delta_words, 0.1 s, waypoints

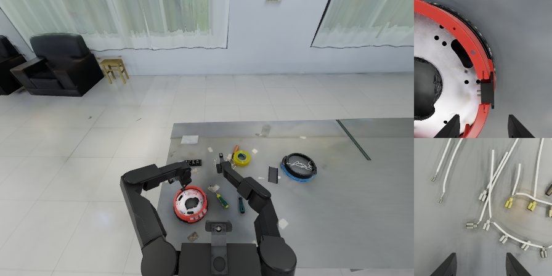R 90 1108 732, -6 90 44, 98 -2 18, 39. L -187 1024 560, -19 98 -11, -50 1 86, 39. Camera 1158, -2 72 69, 100 2 0

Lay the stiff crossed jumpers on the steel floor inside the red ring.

R left 10 down 3 near 1 tipleft 1 open 1 L left 6 up 4 tipaway 0 open 1
